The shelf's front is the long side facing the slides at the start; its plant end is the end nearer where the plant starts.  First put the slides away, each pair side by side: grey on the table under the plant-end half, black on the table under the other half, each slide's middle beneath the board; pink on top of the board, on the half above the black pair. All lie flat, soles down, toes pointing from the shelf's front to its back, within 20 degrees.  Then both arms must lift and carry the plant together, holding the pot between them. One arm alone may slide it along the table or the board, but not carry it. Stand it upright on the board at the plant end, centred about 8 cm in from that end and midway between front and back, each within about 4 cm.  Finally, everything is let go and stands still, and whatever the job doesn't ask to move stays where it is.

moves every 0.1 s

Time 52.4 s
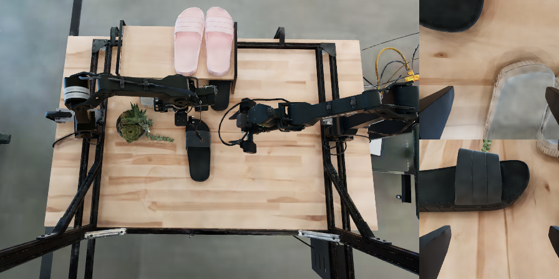C580 R520723301422563500502503600079 L476729321492598519400493495079

R538497508507508525500 L527485440499501497500
R525497505504505516500 L524486435499501496500
R511498502502502507500 L521488433500501496500
R503500500 L519490432501501497500
L516493432502500497500
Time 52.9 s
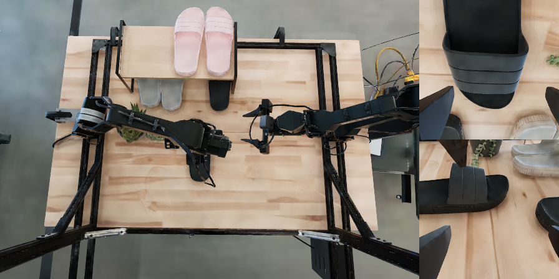C580 R529722303411545508508498600079 L487724288499598520400499498079

L515495431502499496500
L511499437501499496500
L507501443500499496500
L504501461500499497500
L502501475
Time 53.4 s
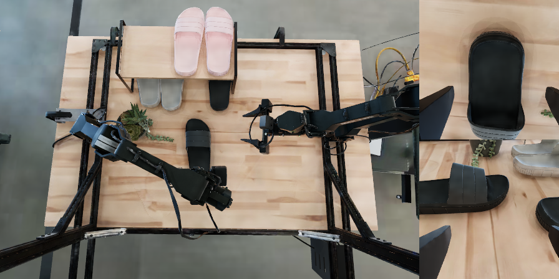C580 R529722303411545508508498600079 L491724261504597522400505496079

L501500490
L500500497
hold
hold
hold
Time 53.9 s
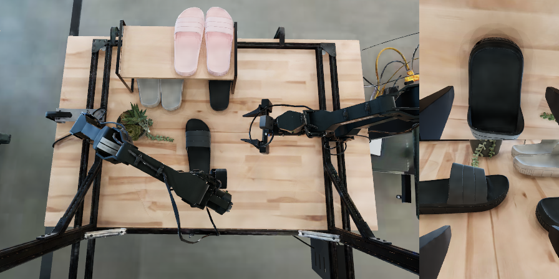C580 R529722303411545508508498600079 L491724260504597523400504497079

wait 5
L501506499499501500500
L501512498497501501500
L501527497493502503500
L501538496491503504500
L501540499493502503500
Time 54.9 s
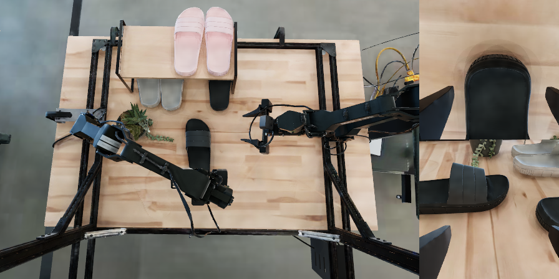C580 R529722303411545508508498600079 L492735259501599514400501499079

L500535503496501502500
L500523506
L499513508
L500505505500500500460
L500503502500500500460
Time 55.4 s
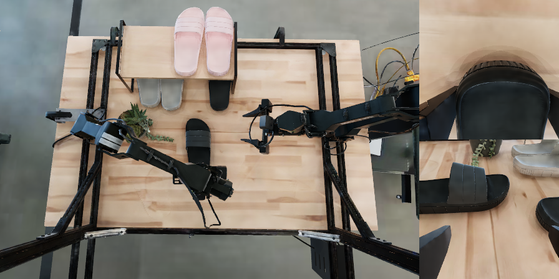C580 R529722303411545508508498600079 L492744262500599511400500499068

L500501500500500500460
L499501500500500500460
L496499506501502500460
L493497512502503500490
L488499520502505501490
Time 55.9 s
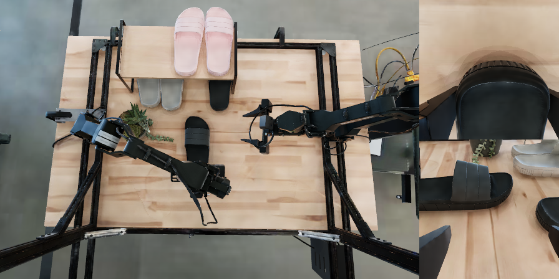C580 R529722303411545508508498600079 L489743265500599513400500502068

L485501526501506500490
L490501538500503500490
L497500545499501500490
L502499550
L501500550
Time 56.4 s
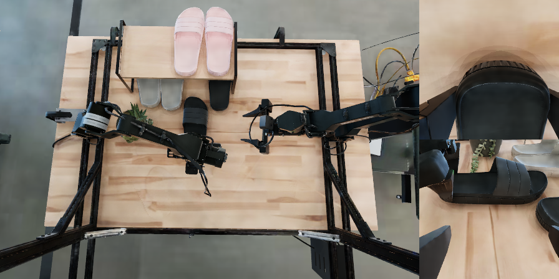C580 R529722303411545508508498600079 L486743285501599512400500506068

L500501549
L501500548
L501500547
L501500548
L500501548
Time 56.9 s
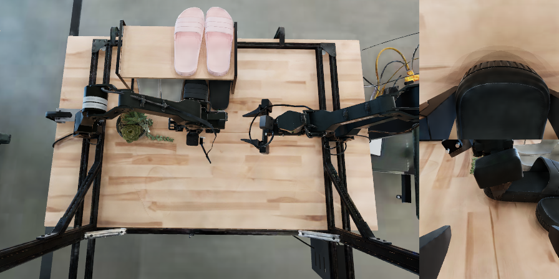C580 R529722303411545508508498600079 L487743309500599511400500506068

L501501548
L500501546
L501501544
L501502532
L500502521
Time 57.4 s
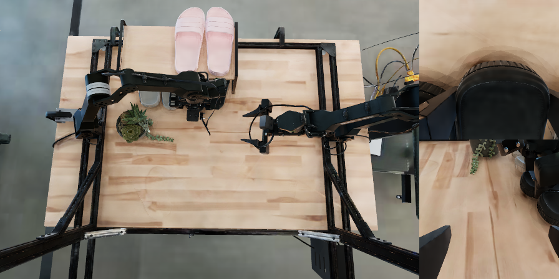C580 R529722303411545508508498600079 L486743328500600509400499506068

L500502510500500500514
L501501505500500500513
L501501504501499500511
L501501503
hold
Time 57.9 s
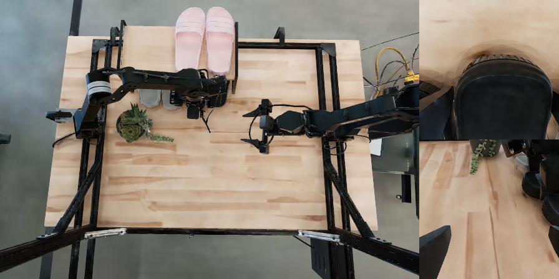C580 R529722303411545508508498600079 L487744330500600510400499506079

hold
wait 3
L500493497
L500486494
L497478491499497499500
L493474489499493498500
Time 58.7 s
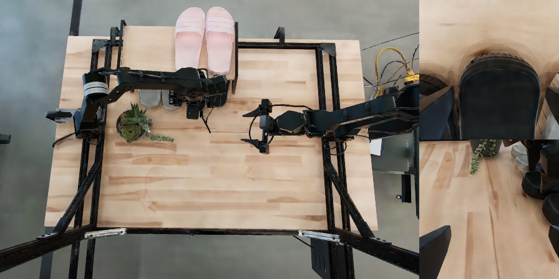C580 R529722303411545508508498600079 L486738329500599510400500503079

L484472485498485497500
L477471481497479496500
L468470478496473495500
L464467477495470493500
L457464475494466490500
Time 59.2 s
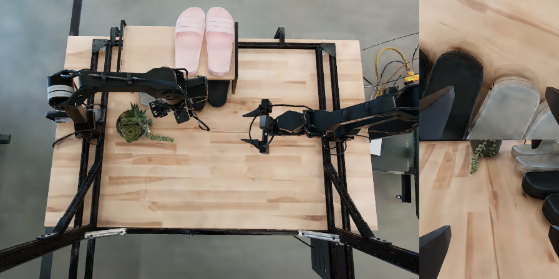C580 R529722303411545508508498600079 L473721319507599508408509461079

L453463474493464488500
L445467480493459489500
L439471488493454491500
L436481495493451494500
L435488498493451497500
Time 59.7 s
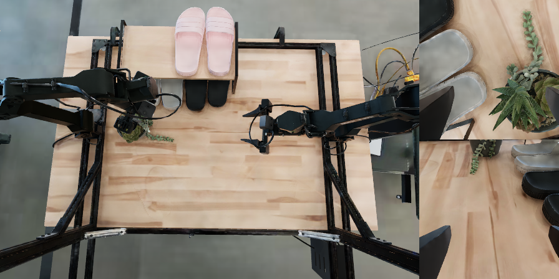C580 R529722303411545508508498600079 L445706313518598509465515408079

L436505492492459500500
L437518486492467502500
L447529482492481503500
L457534482493490504500
L472527486495497504500
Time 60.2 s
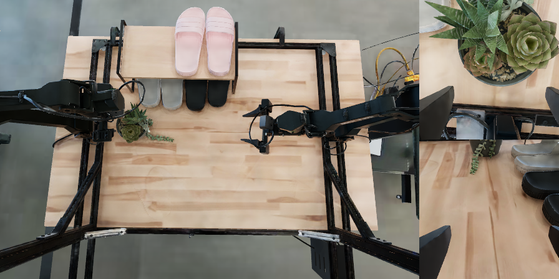C580 R529722303411545508508498600079 L419717306511599504504504400079

L483517492497498503500
L493507496
L497503498
hold
hold
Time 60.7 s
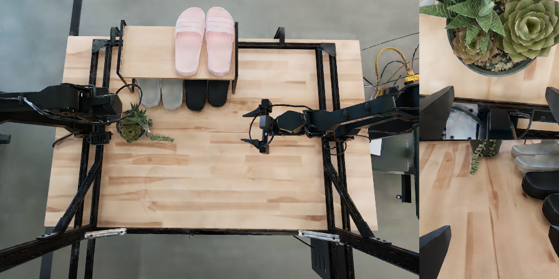C580 R529722303411545508508498600079 L416720305509600503506502400079

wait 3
L501508500
L503516500
L504527500
L505534500
R493501500500501500500 L508525500
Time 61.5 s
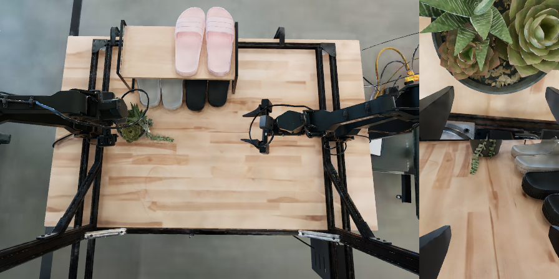C580 R528722303411546508508498600079 L418731305510599503506502400079

R486500499500502500500 L511513500
R467501497500505500500 L514503499
R452505496500507500500 L515501497
R438507493500507501500 L519500497500501494500
R432509492500507501500 L522501497500503490500
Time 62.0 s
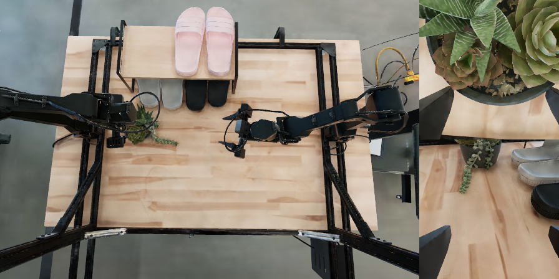C580 R507725300413546517517497598079 L425733304513599503505502400080

R429510491500507502500 L525502497500506481500
R430510491500508503500 L528503497500509474500
R433511493500508503500 L529503498499511470500
R436510493500507503500 L529503498498512470500
R450510499500504503500 L520503499497511473500
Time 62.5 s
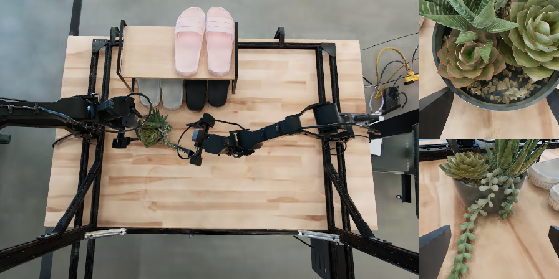C580 R474731297413542527529497596079 L438735303555583495489501401080

R462511503500502502500 L511502501497509476500
R475510506 L499501503498507486500
R482508505 L491500503499506495500
R491503503 L493499502500504499500
R497500501 L498499501
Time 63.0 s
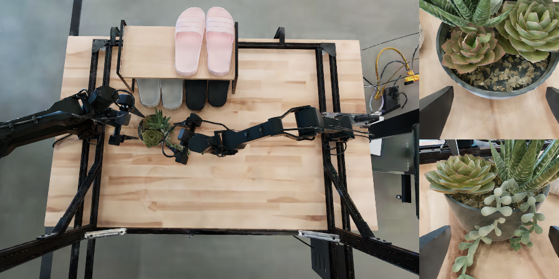C580 R464735299413541529530498595079 L438734304569571486479502402080

hold
hold
hold
R495500501 L501499500
R490500502 L502499499
R489500502
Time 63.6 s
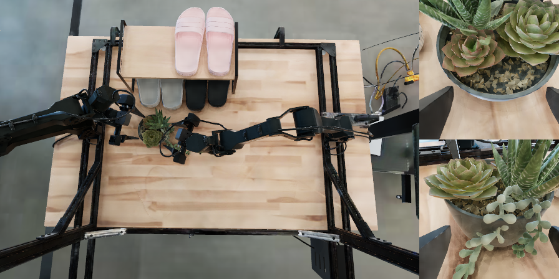C580 R461735299413541528530498595079 L438734304569571486479501402080

R491500502 L501500500
R495500502501500500489 L501501500500499500488
R497500501500500500489 L501500500500500500488
R499500500500500500485 L500501500500500500485
R500499500500500500490 L500499500500500500490
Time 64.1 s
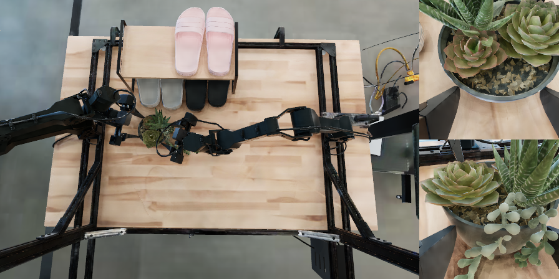C580 R459735299413541529530497595070 L438734304569571487480501402068

R500498500500500500483 L500499500500500500484
R500497501500501500484 L500498500500500500486
R499495501500500500483 L500496500500500500486
R499493501500500501486 L501494500500500499489
R498485502500500501492 L502488500500500498491
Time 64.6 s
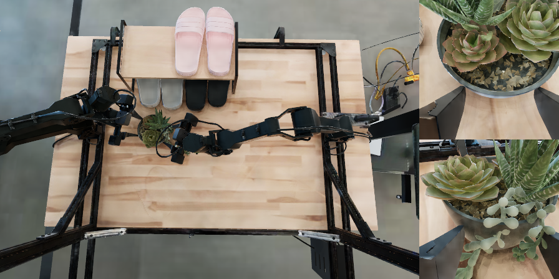C580 R460736299414543529530496595056 L437734304567573487481501402059

R499478501500500501494 L502482500500500499492
R499475501499501502495 L502479500500501499492
R498475502499501502495 L502481500
R497483502500500502495 L502488500
R498490501500500502506 L502494500
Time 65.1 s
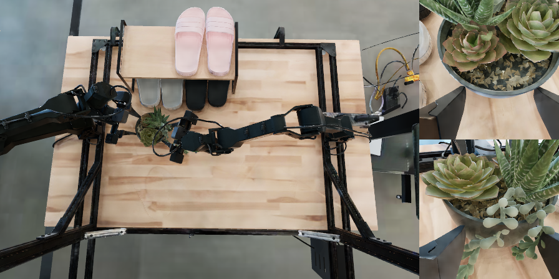C580 R460729299415544529530496595055 L437727304567573487480500402058

R498494501 L502498500
R498493501 L502498500
R498493502 L501498499
R497493502 L502498500
R498494502 L502498500
R498493501 L501498500
R497493502 L502498500
R498493501 L502497500
R497493501 L502497499
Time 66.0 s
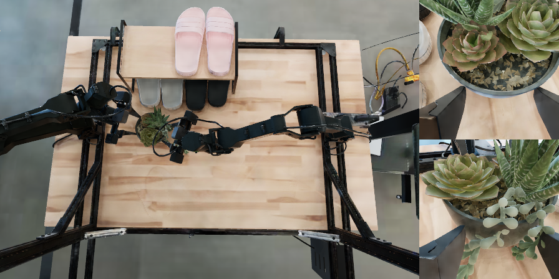C580 R460729299415544529530496595055 L437727304567573487480500402058

R497493501 L502497500
R498494502 L502497500
R497492502 L502497500
R498493501 L502497500
R498493501 L502497500
R497489502 L502494500
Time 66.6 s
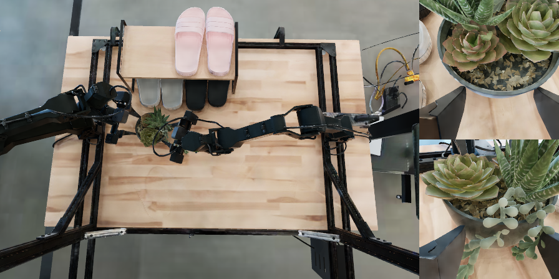C580 R460729299415544529530496595055 L437727304567573487480500402058

R498487502 L502490500
R498478502 L502481501
R498469503 L502473502
R498459507 L502463506
R498454511 L501457509501500498490
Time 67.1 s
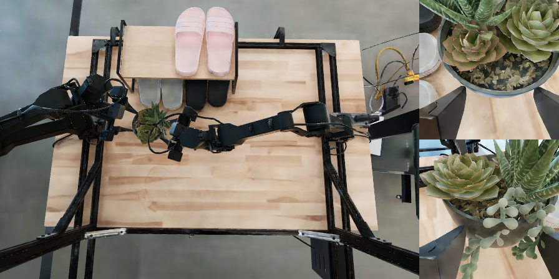C580 R460717300415544529530496595055 L437716306567573487480500402058

R498448516 L501451514
R498447520 L501450518
R497451528 L500454526
R496456535 L499459532501501498490
R496465543 L499468539
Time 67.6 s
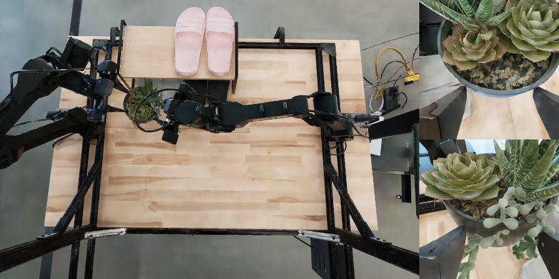C580 R459696313415544529530496595054 L436694318567574489482502402057

R496471547 L499474544501501498504
R496479550 L499482547
R495483551 L499486548500501498490
R495488551 L499492549
R495491550 L499495548500501498504
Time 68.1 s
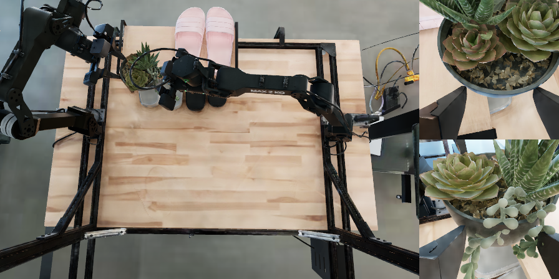C580 R457690338415544528531498595054 L434689343566574488481500402057

R495495548 L500500546
R495499547501500502500 L500503545
R496502541 L501505538
R496502534 L502506532
R497505524 L502507521
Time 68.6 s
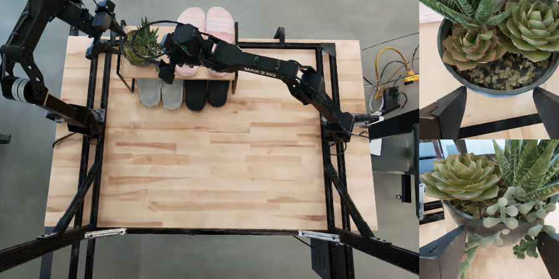C580 R455693358415544528531498595054 L432692363566574487481500402057

R498505515 L503507513
R498504507 L503506504
R499503502 L503504500
R500501500 L503504498
R500502500 L502504498
